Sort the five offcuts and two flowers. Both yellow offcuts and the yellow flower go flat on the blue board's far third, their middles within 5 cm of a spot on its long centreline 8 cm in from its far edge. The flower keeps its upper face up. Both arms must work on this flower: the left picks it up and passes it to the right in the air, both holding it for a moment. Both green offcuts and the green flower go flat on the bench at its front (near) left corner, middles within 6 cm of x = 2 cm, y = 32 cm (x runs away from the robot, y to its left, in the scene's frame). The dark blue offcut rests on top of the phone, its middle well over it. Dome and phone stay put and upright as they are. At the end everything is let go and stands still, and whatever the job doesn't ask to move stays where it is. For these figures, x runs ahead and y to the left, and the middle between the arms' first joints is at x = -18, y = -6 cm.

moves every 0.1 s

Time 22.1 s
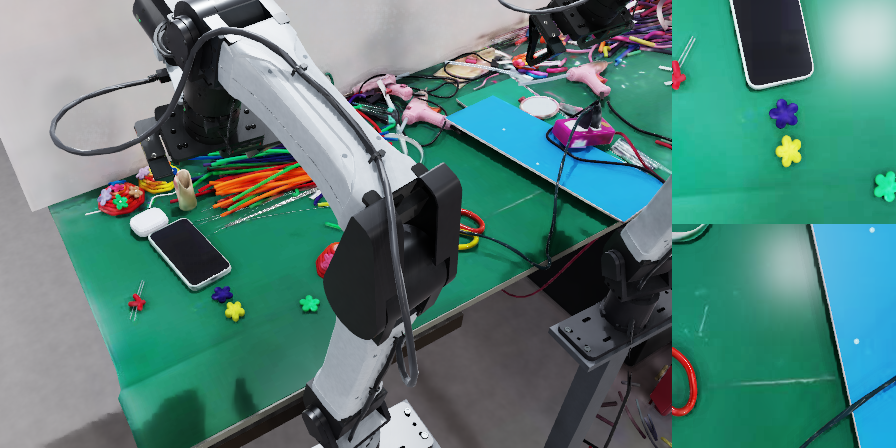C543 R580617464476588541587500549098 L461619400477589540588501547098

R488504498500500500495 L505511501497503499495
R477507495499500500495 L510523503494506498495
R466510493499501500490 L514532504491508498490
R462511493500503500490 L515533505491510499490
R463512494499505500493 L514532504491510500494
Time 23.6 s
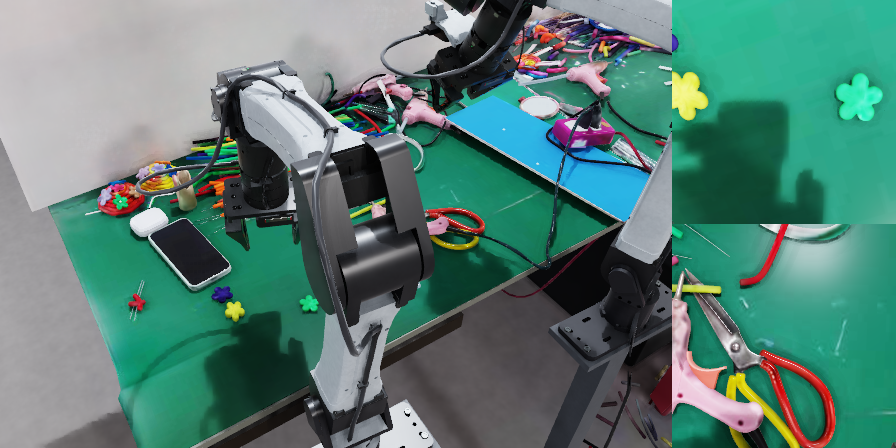C543 R543632455480591536585498552063 L477655402497599510599501517063

R457501497502504503490 L514536505491510499492
R467499499502504503495 L510527503493507499500
R467499500503505504490 L509523503495506500494
R463498499503505505495 L509522505496506500495
R455500496503504504494 L512527504494507499500
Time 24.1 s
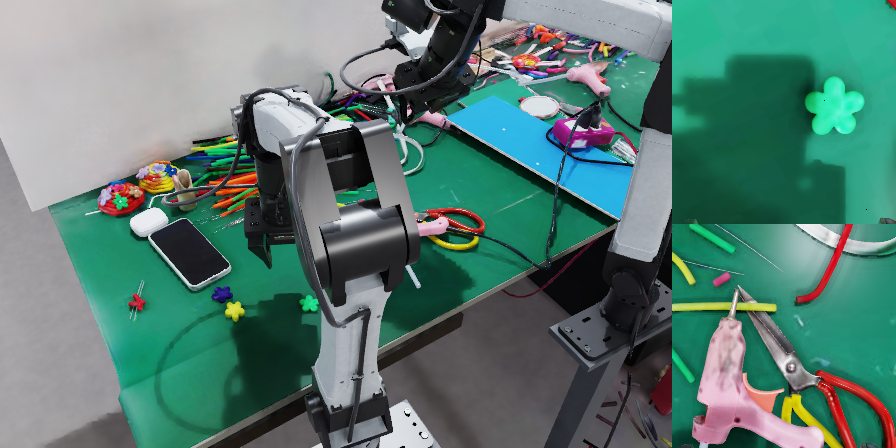C543 R528637452481592535585498552045 L483668404501600500600499506050

R466500498502504504500 L508521502495505500500
R469499499502504504495 L506515502498503500500
R471495500503504504491 L504511504
R469496498503503504492 L505511503
R473499498502503503500 L505511502
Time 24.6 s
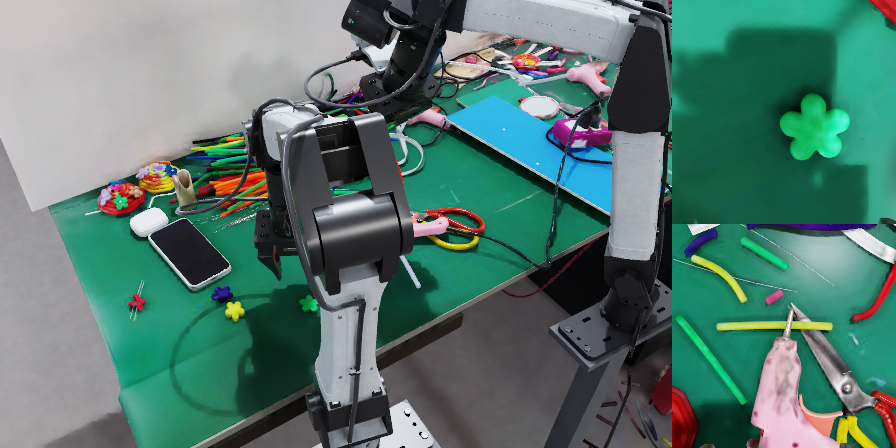C543 R517640450481592535586498551034 L486674404501600497600499502050

R478498499502504503500 L504509502
R481495500502503503495 L502506502
R483494499502503503495 L501504502
R486495499502503503500 L501502502
R487496499502502502500 L501502502
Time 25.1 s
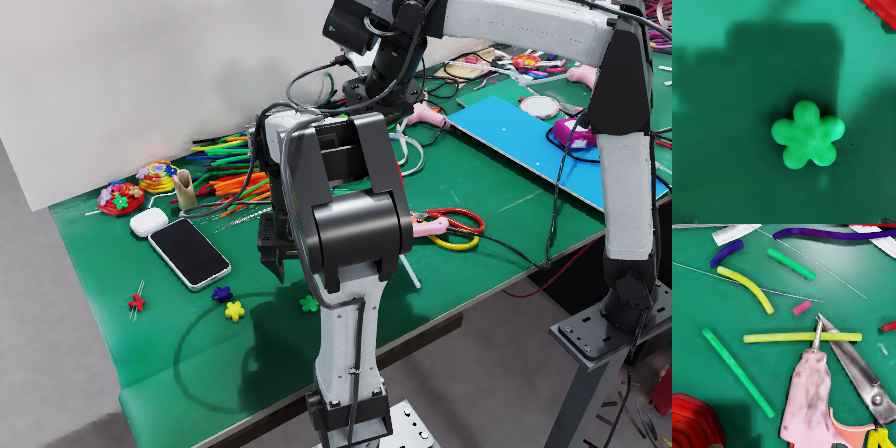C543 R511641449481592535587499550030 L486676404501600497600499502050

R487496499502502502500 L500502502
R486496499502502502500 L500502502
R489495499501502502500 L500502502
R491495500501502502500 L500502502
R494494500502502502500 L500502502
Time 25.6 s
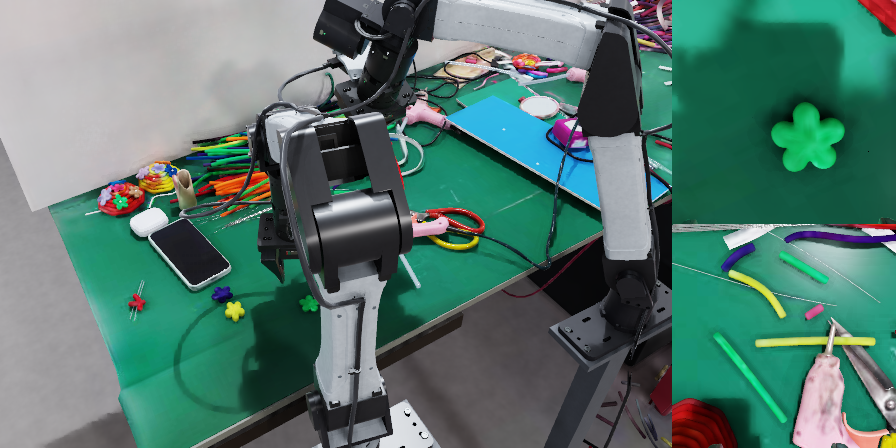C543 R509642449481592535587499550030 L486676405501600497600499502050

R494494500502502502500
R495494500502502502500
R495494500502502502500
R495494500502502502500
R495494500502501502500
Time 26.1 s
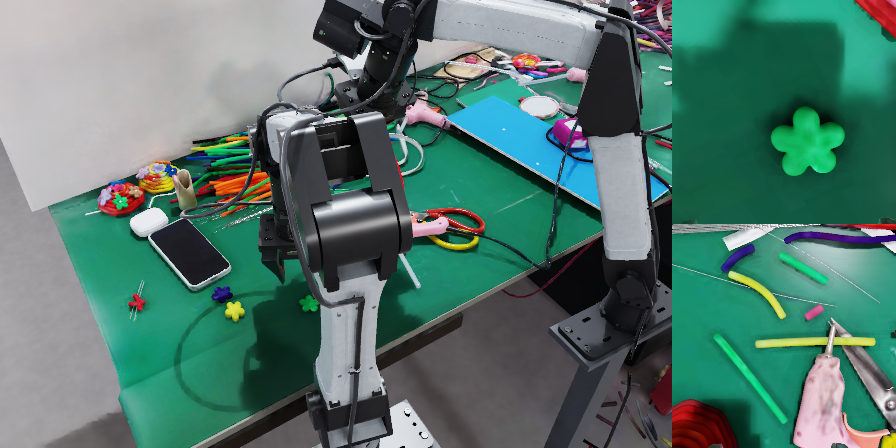C543 R509642449481592536587498550030 L486676405501600497600499503050

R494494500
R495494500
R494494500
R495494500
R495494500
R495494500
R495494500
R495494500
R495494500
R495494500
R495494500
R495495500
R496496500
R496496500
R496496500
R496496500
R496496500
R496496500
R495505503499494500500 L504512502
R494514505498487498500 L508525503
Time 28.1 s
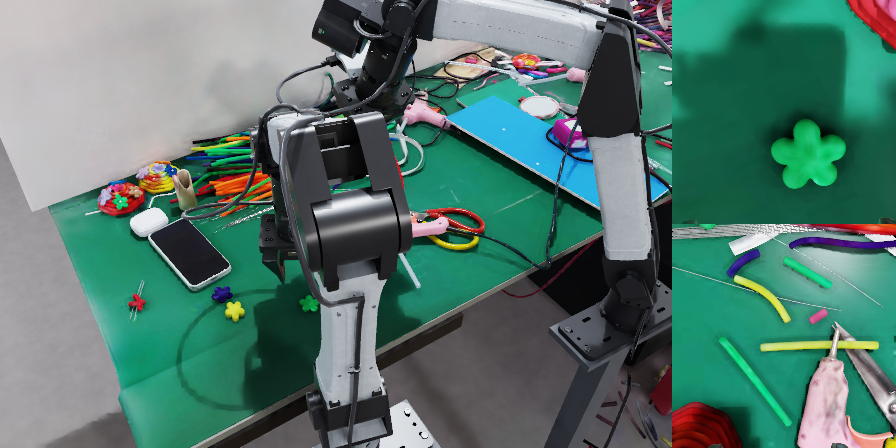C543 R507641449479591536586499551030 L487678406500600499600500502050

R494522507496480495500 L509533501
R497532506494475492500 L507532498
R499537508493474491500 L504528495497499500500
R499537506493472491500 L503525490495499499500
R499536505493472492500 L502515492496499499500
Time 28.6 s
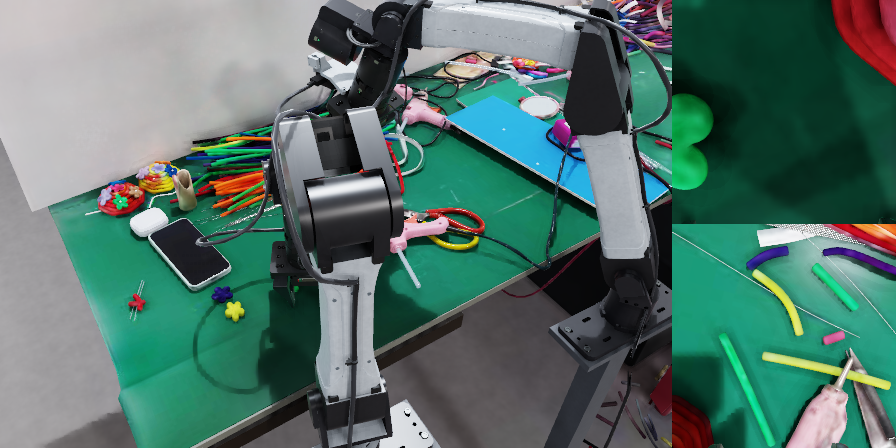C543 R505650452478594526569496572030 L489690405501600496600499501050

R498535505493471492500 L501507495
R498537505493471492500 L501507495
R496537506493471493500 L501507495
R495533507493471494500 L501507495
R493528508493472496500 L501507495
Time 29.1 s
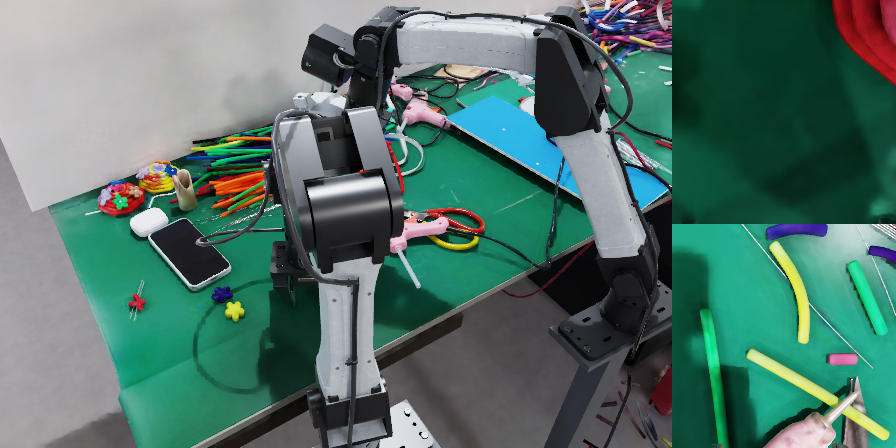C543 R504664455484598513542495591030 L489690405501600496600499501050

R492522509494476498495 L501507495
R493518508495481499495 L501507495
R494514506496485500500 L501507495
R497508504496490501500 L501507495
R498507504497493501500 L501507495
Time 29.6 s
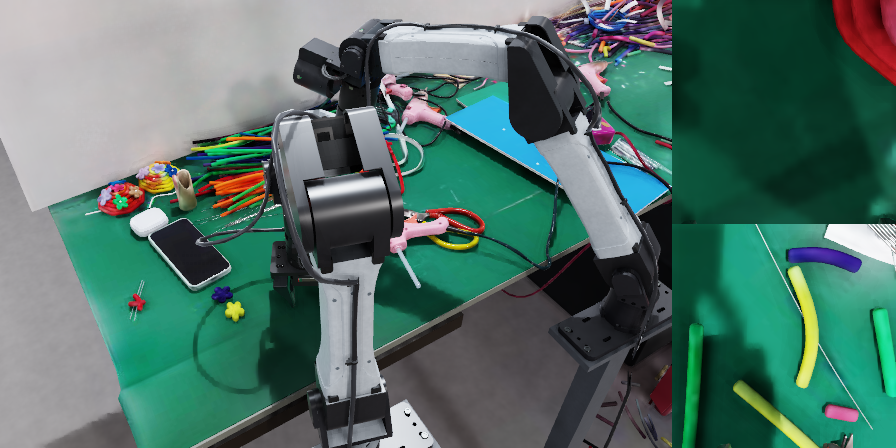C543 R501671457485599506523497597025 L489690405501600496600499501050

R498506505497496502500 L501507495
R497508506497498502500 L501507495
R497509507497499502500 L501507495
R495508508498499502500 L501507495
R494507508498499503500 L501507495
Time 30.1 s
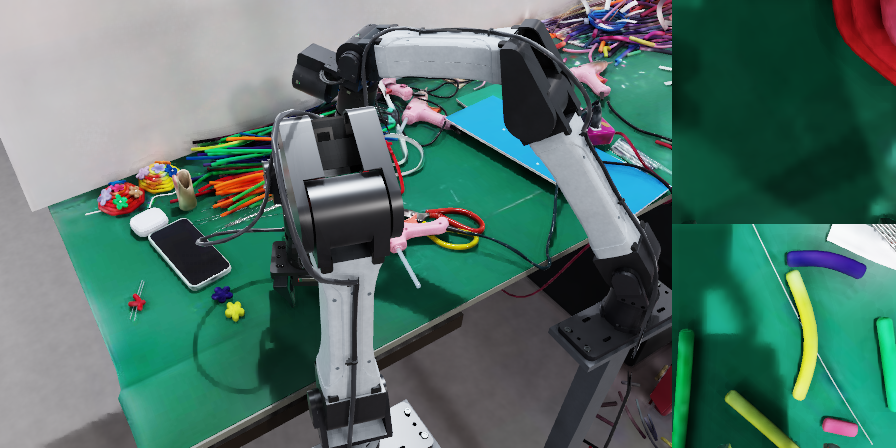C543 R501674458486599505522498598025 L489690405501600496600499501050

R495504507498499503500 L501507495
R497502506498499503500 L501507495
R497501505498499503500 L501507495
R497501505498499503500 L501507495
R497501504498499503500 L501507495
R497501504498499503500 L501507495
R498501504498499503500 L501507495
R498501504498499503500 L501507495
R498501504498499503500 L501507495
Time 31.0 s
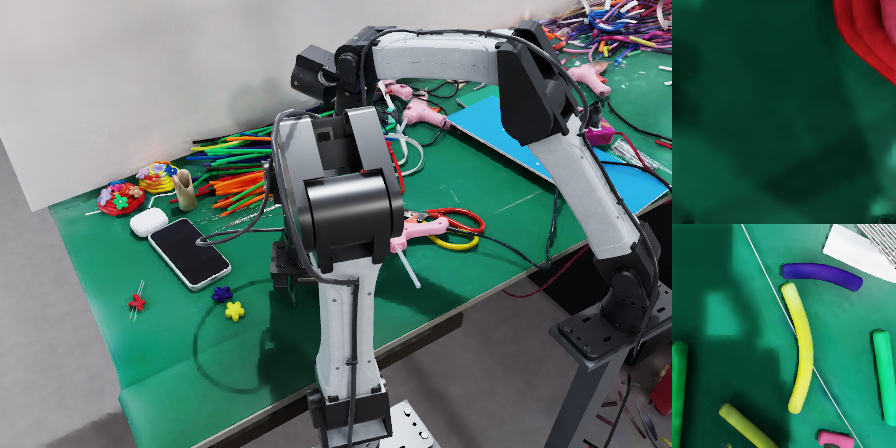C543 R500675458486599505521498598025 L489690405501600496600499501050

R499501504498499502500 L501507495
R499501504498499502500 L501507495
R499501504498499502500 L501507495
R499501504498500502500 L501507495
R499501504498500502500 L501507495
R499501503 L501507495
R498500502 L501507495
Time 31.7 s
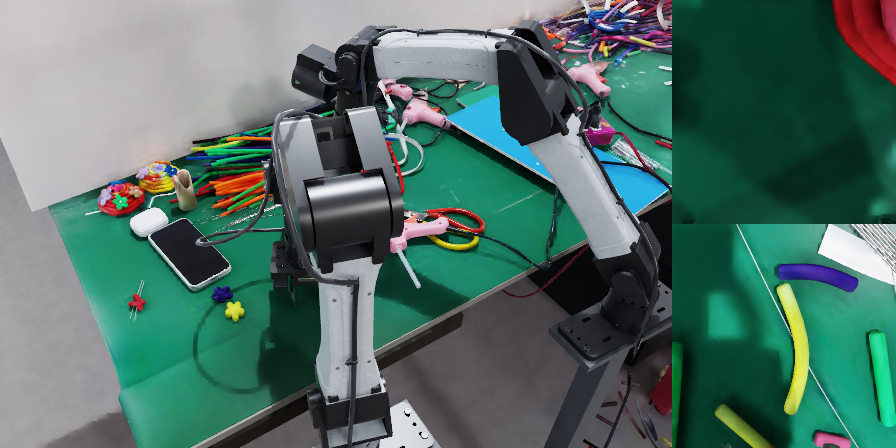C543 R500675459486599505521498598025 L489690405501600496600499501050

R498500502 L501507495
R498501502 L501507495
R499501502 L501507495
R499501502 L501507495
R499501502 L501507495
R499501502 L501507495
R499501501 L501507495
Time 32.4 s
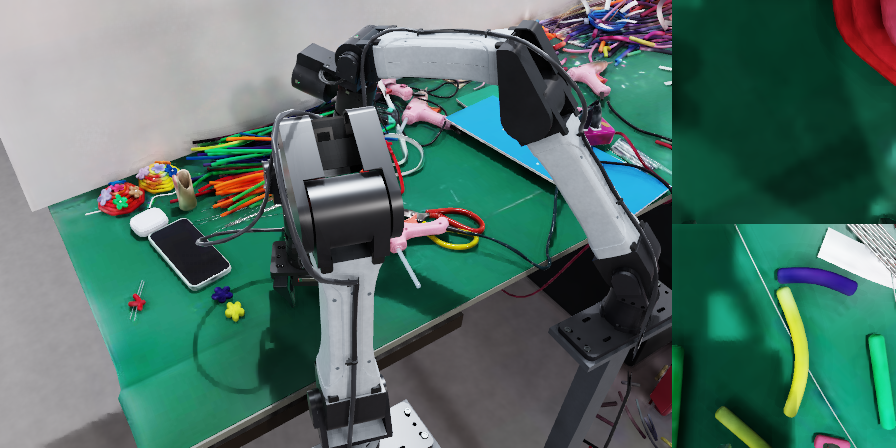C543 R500675459485599504521499598025 L489690405501600496600499501050

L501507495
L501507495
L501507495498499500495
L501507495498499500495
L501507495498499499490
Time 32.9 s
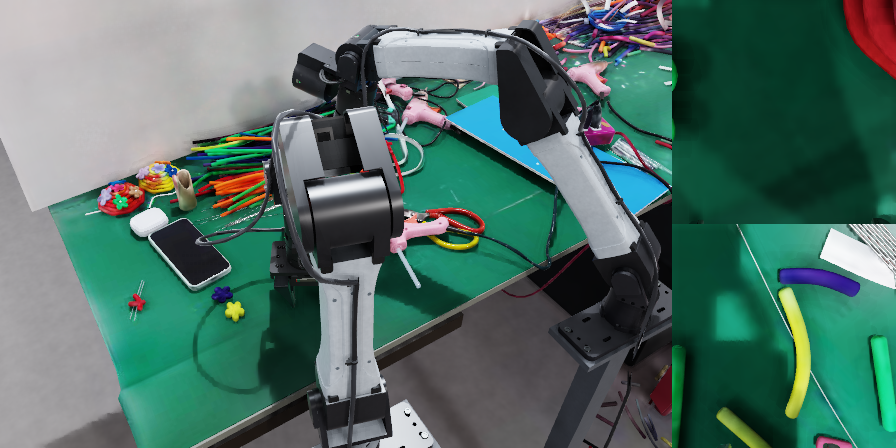C543 R500675459485599503521500598025 L489690405499600496600501501046

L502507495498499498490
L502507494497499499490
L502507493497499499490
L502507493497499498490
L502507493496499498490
